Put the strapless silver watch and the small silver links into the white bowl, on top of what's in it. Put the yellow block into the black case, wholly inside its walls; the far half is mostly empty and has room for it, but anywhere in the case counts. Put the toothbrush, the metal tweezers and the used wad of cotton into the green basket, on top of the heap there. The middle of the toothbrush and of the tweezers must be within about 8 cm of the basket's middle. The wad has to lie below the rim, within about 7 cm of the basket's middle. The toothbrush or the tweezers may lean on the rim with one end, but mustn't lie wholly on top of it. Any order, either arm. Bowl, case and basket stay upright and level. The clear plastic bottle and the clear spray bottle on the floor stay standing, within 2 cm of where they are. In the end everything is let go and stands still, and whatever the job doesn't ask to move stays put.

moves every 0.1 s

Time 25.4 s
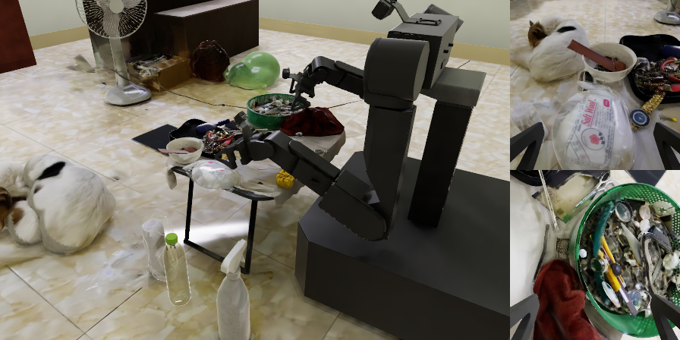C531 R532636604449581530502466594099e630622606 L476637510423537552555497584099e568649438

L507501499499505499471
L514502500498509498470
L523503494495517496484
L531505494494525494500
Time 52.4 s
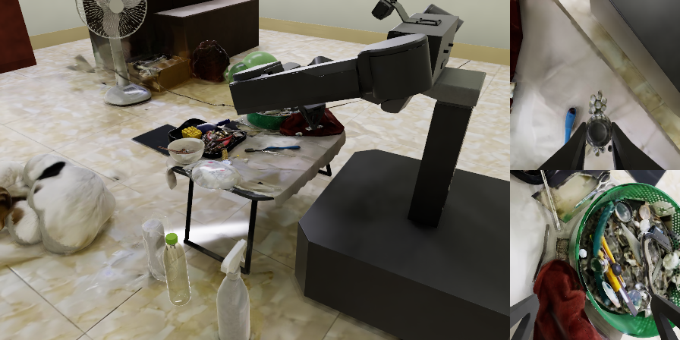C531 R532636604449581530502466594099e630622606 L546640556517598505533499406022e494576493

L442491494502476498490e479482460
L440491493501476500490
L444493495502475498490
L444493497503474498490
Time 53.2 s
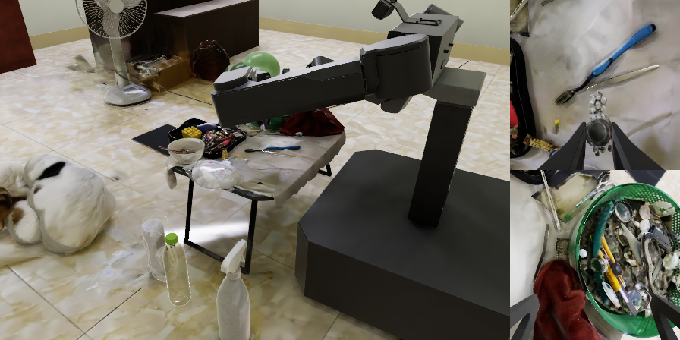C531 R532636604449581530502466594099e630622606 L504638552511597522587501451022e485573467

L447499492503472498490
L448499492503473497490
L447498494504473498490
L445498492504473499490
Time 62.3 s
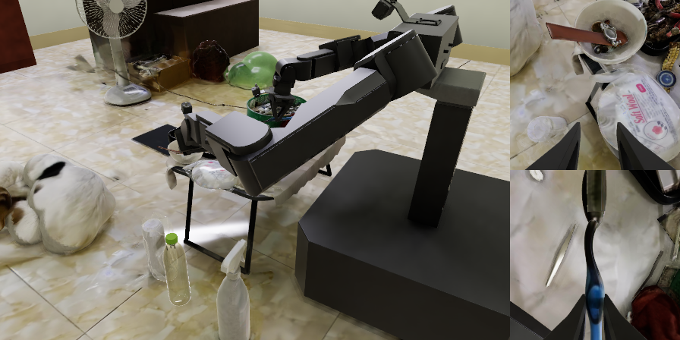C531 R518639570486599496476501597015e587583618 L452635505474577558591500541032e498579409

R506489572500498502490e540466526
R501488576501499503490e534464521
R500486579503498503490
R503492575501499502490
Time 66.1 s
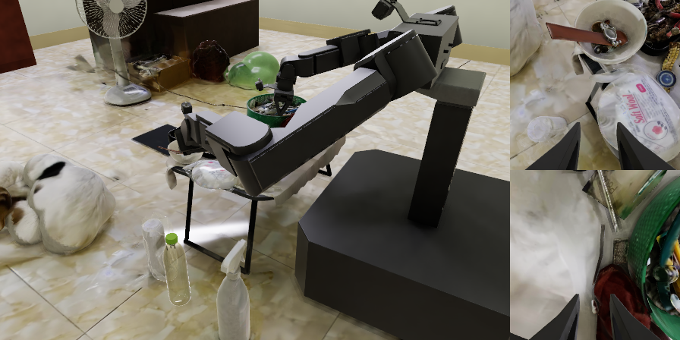C531 R521642586487599502509499600027e593581621 L452635505474577558591500541032e498579409

R496502426498511499500e450507474
R498509431498508498500e450505471
R499509439500506498500
R496512457501506500500
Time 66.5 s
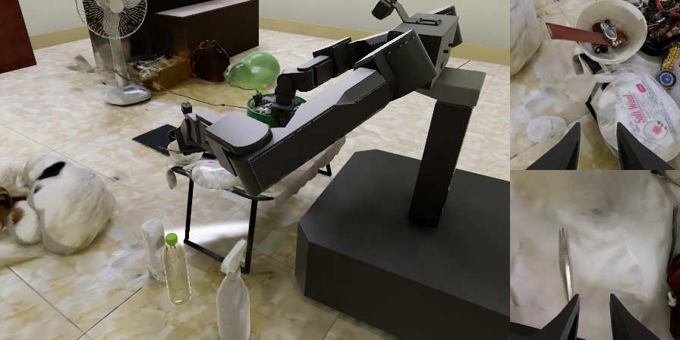C531 R519645561488599503526500597027e575586610 L452635505474577558591500541032e498579409

R499521466500503499500
R504525481500503497500e487511485
R503520492501502498500e492505491
R500508500
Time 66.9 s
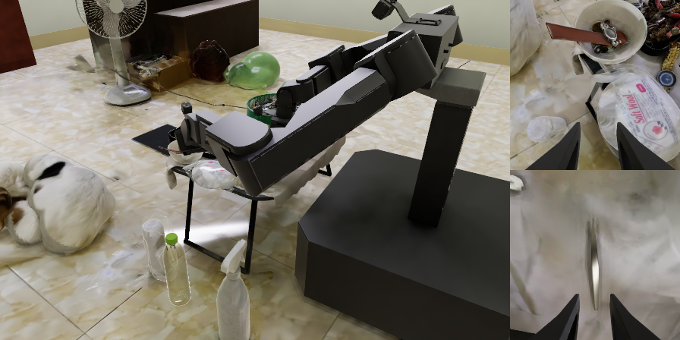C531 R519652553490599502529501596027e570590604 L452635505474577558591500541032e498579409

R498501502
R499501502
hold
hold
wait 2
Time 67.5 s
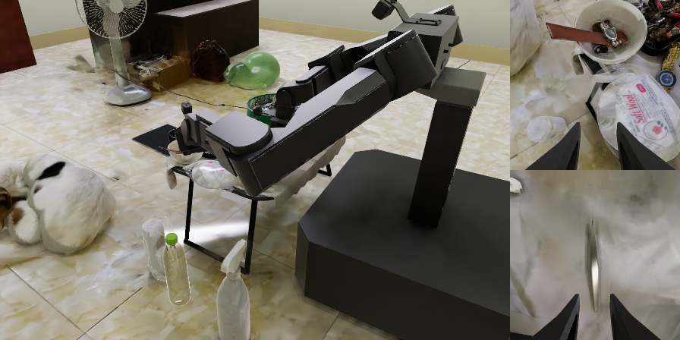C531 R519653553490599503529500596027e569590603 L452635505474577558591500541032e498579409

hold
hold
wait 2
R499509501500499500500
R498519502500498500500
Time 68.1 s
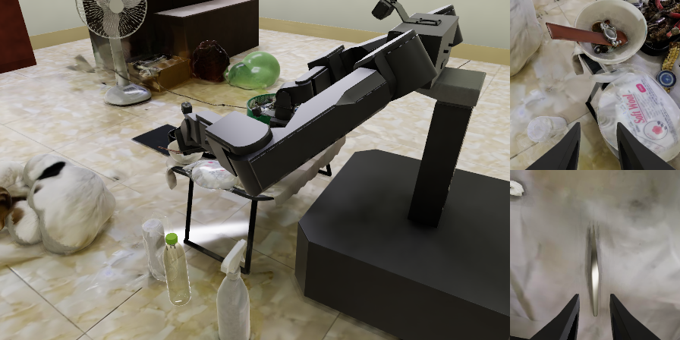C531 R518654553488599503527500596027e569591603 L452635505474577558591500541032e498579409

R501527502
R505532500499499497500
R504524498
R503516500
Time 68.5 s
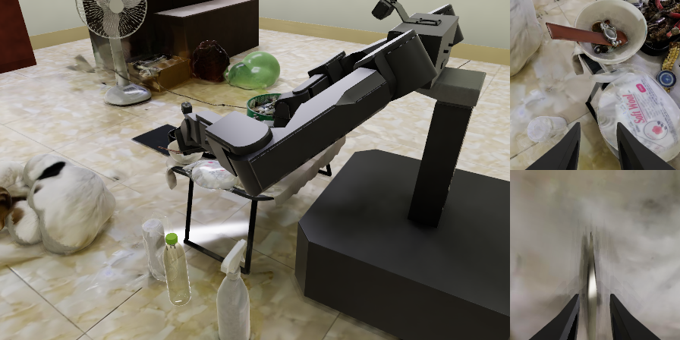C531 R518663554490599503526500597027e571596602 L452635505474577558591500541032e498579409

R503508499
R504506498
R503504498500500499474
R503504498500500499474
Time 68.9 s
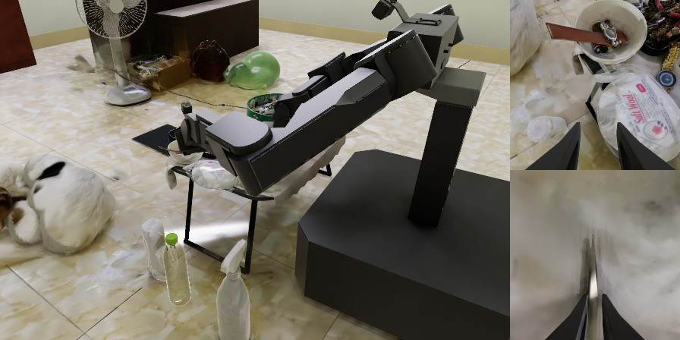C531 R518664554489599503526500597010e571596602 L452635505474577558591500541032e498579409

R503504498499500500488
R504504498499500499494
R504504499499501499494
R504504499500501499494
R504504499
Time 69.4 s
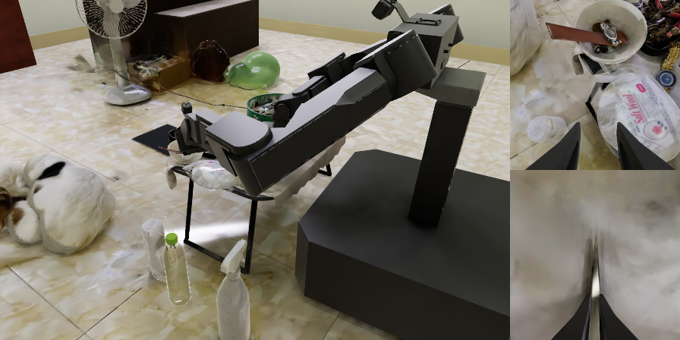C531 R517664554489599503526500597007e571597601 L452635505474577558591500541032e498579409

R504503499
R503503499
R503503499
R503503499
R503503499
R503503499
R503503499
R503503499
R503503499
R503503499
R503503499
R503503499
R503492498
R503480498
R500457498500497501494
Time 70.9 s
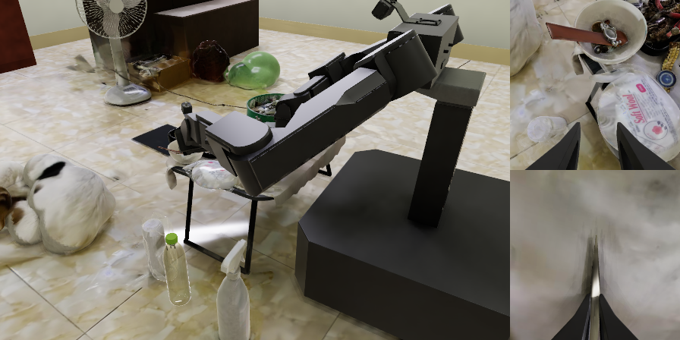C531 R520663553493600503528499596007e571597601 L452635505474577558591500541032e498579409

R492434499500494504494
R489429518500491505494
R493439536501489505494
R498464559501490503494e534452539
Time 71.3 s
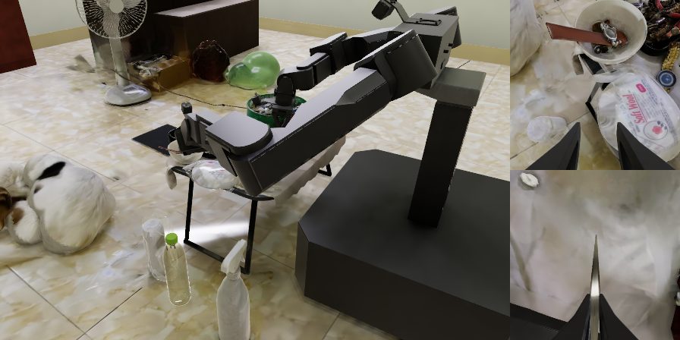C531 R520643557491600501514500599007e571581609 L452635505474577558591500541032e498579409

R498480566501488503494e542460537
R497487572503488503494
R497492574503489503494
R496491574502490503494
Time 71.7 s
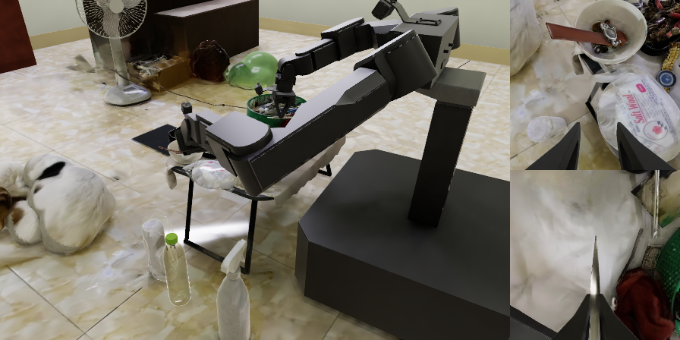C531 R521641582490599495485503599007e589570622 L452635505474577558591500541032e498579409

R496489575502490503494
R495488577503491503494
R496488578503491503494
R495494577503493503494
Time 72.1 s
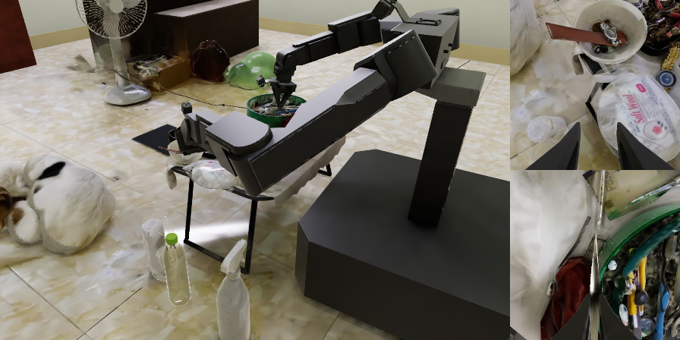C531 R522641606489599492462504593007e598565626 L452635505474577558591500541032e498579409

R495499577503495502494
R496514558503497502494
R495524541503500502494
R495527514
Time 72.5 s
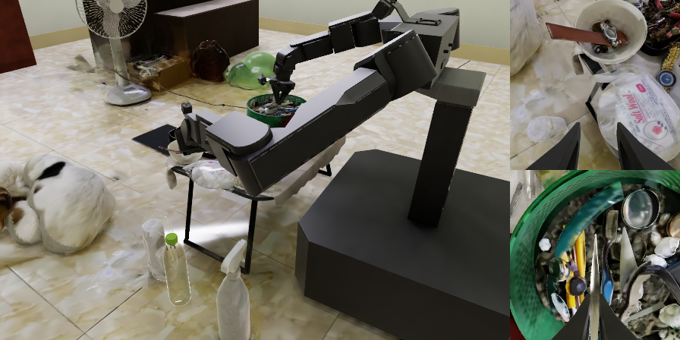C531 R522647625487599493457501590007e597565626 L452635505474577558591500541032e498579409

R496527502
R496514500
R495505504
R495498504501500502514e500504500
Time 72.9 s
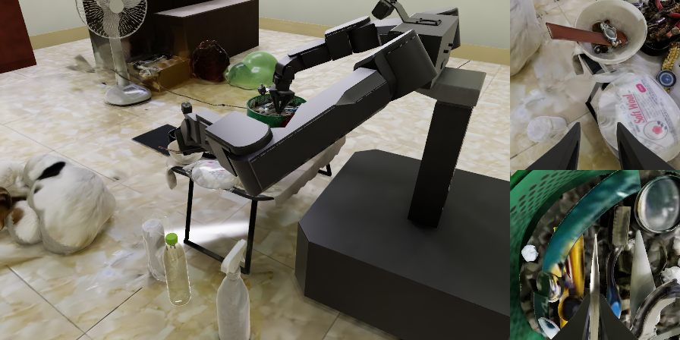C531 R522657625489599493456501590008e594570624 L452635505474577558591500541032e498579409

R495496502501500501514e500503500
R493494500500501502511
R492491501
R493492500
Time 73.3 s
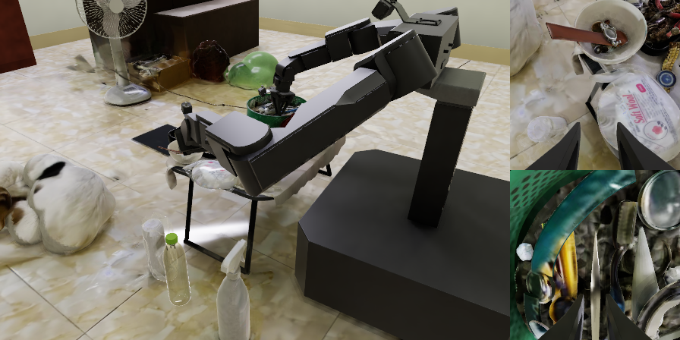C531 R522658625489599493457501590019e594572624 L452635505474577558591500541032e498579409

R493492500
R494493500
R495494501
R496495500
R497496500
R497496500
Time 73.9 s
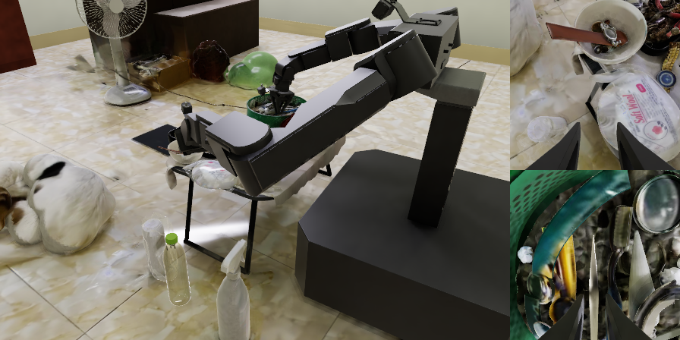C531 R522657625488599493457501590019e594571624 L452635505474577558591500541032e498579409

R497496501
R498497500
hold
hold
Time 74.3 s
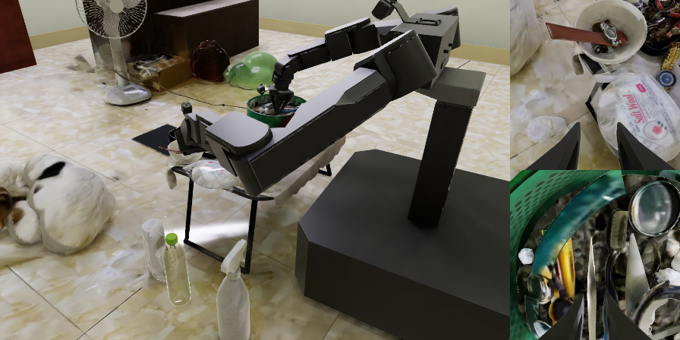C531 R521656625488599494457500590019e594571624 L452635505474577558591500541032e498579409

hold
R500489499
R499477497
R492463481499503501518
R489458470500507501518
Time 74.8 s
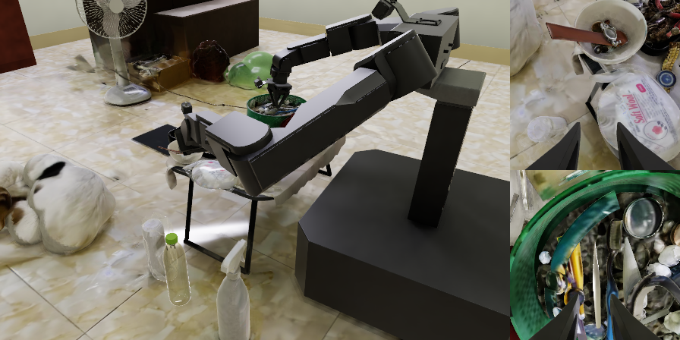C531 R519648623489599496460500592027e595568625 L452635505474577558591500541032e498579409

R485474449499508501510
R482492435498510501500
R481503427497511500500
R482507422496511499500
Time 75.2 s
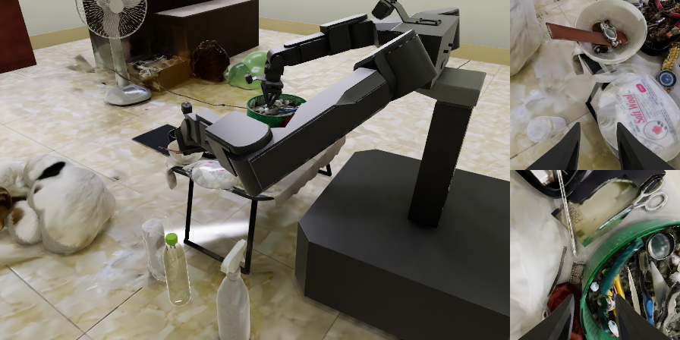C531 R509640602486599501485497599036e588568622 L452635505474577558591500541032e498579409

R485510427497512498500
R486510432497513498500
R485508432497514498500
R485508432497515498500
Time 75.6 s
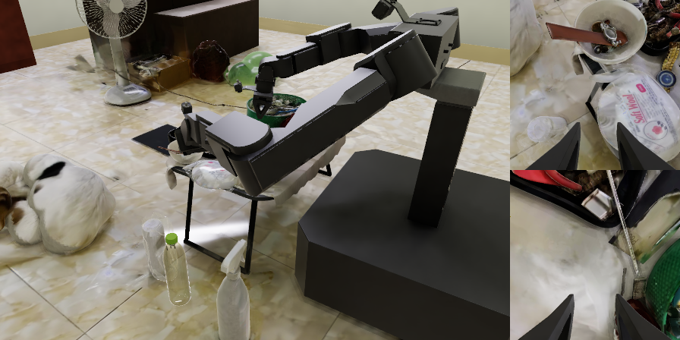C531 R501640578487599504510498599036e572573611 L452635505474577558591500541032e498579409

R484509432497514498500
R484509434497513498500
R484515441498512498500
R485520448499512498500
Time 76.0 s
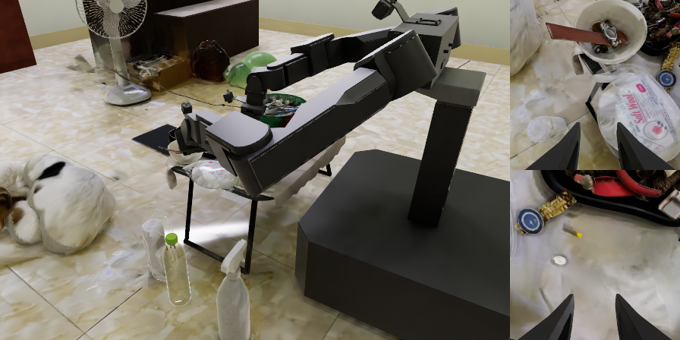C531 R494642551488599504529500596036e556579594 L452635505474577558591500541032e498579409

R490528463499510497500
R493531473499508498500
R497528488500507498500e493515480
R500523495500505497500e496510488
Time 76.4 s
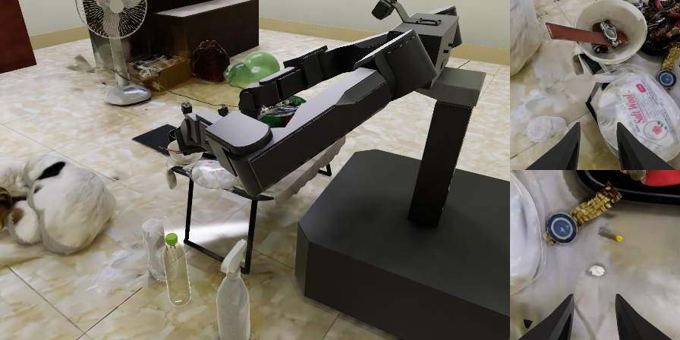C531 R490650540489599503537501593036e550585582 L452635505474577558591500541032e498579409

R502514501501502497500
R503510501
R505510502
R505510502
R504510502
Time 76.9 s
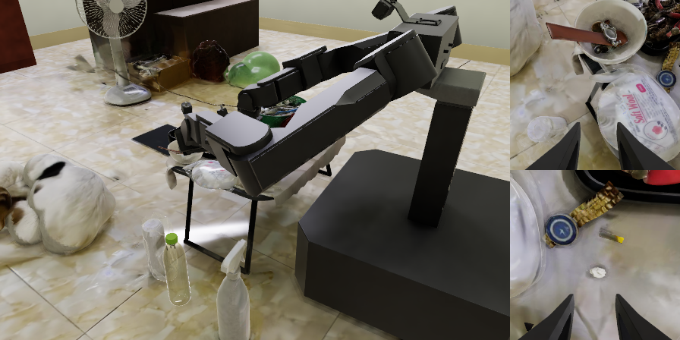C531 R490650540489599503538501592036e549585581 L452635505474577558591500541032e498579409

R505510502
R504508502
R502504502
R500501502
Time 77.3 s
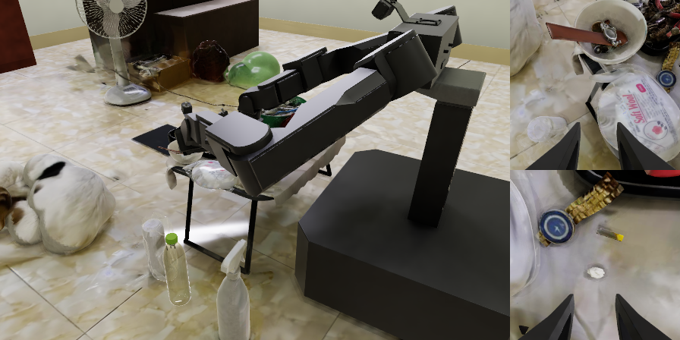C531 R491652540491599504538500592036e550587581 L452635505474577558591500541032e498579409

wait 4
R500511501
R500521501500501500500
R502528501
R501527499
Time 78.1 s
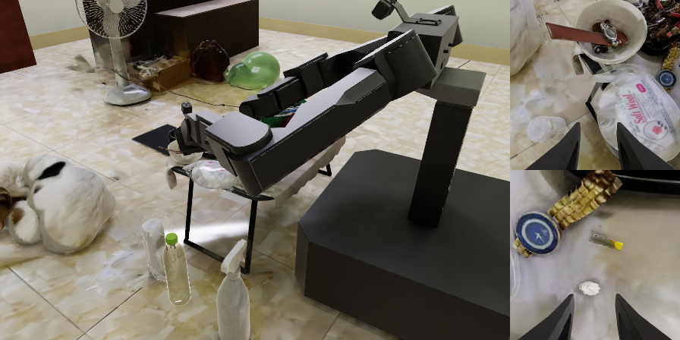C531 R491661542491599505539499592036e551591580 L452635505474577558591500541032e498579409

R499517497
R499510496
R497503496
R498501496
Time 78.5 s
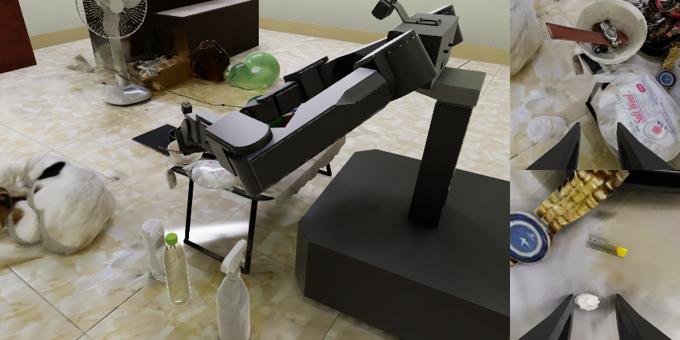C531 R491665542491599505539499592036e552594579 L452635505474577558591500541032e498579409

R498502496499500501478
R499501496499500501478
R501502498499501500489
hold
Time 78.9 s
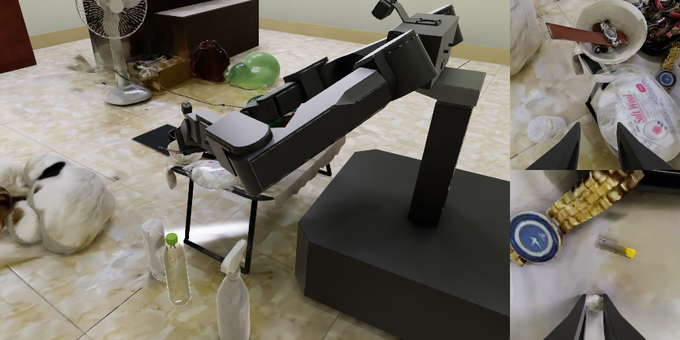C531 R490665541490599504539500592014e551594578 L452635505474577558591500541032e498579409

R502490499
R503479499
R500474498
R496471500500498503500
